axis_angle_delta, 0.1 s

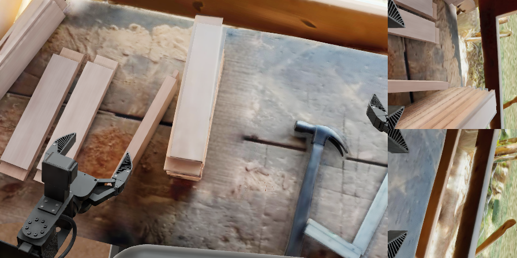R 484 -348 158, 80 17 -57, 23 -97 3, 108. L 277 228 161, 82 -13 -56, -18 -98 -3, 108. Camera 152 26 922, 23 4 -97, 17 -99 0

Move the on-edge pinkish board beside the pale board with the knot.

left position: 0.1 -0.3 -0.4; rotation: 0.26 0.93 -0.25 1.7; gripper: 6.9
